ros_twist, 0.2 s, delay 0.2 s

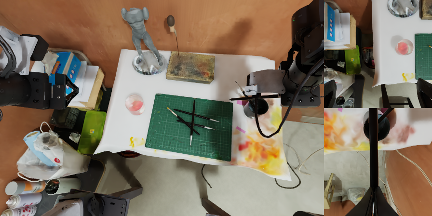R 369 -280 214, 17 -33 -93, 98 3 17, 4. L 279 280 301, 48 0 -88, 0 -100 0, 98. Camera 133 -20 638, 35 12 -93, 15 -99 -8

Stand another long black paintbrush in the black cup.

right_twist: {linear: {x: 0.101, y: -0.085, z: 0.009}, angular: {x: -0.35, y: 0.08, z: 0.21}}
right_gripper: {position: 0.000}
left_twist: {linear: {x: 0.000, y: 0.000, z: 0.000}, angular: {x: 0.00, y: 0.00, z: 0.00}}
left_gripper: {position: 0.098}
